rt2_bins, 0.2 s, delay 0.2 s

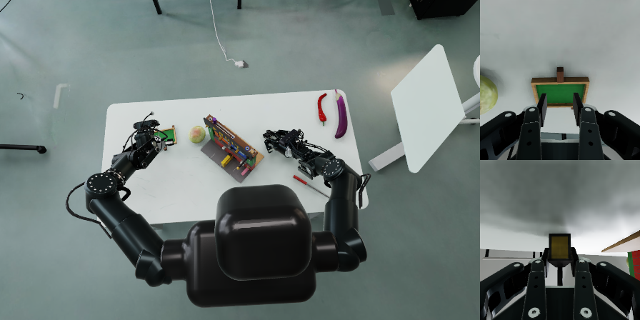R 517 -139 29, 70 51 -50, -59 81 0, 31. L 478 338 87, 38 5 -92, -12 99 1, 36. Camera 9 17 1214, 31 -1 -95, -7 -100 -1

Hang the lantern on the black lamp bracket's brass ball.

0 119 127 152 133 130 132 255 128 128 128 128 128 128 149
